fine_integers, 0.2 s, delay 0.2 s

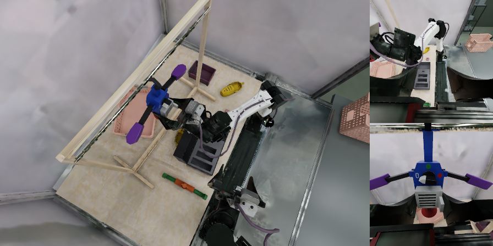R 391 25 418, 93 -5 37, -5 -100 0, 62. L 77 118 426, 6 -99 -9, -100 -6 0, 87. Camera 206 209 1007, 14 -27 -95, -89 -46 0
39054,2461,41817,17416,-526,25618,6221,7741,11791,42558,13177,-12439,12114,8723

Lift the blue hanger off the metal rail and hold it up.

37996,3653,41625,17679,-207,25767,2114,7744,11790,42553,13177,-12435,12119,8802
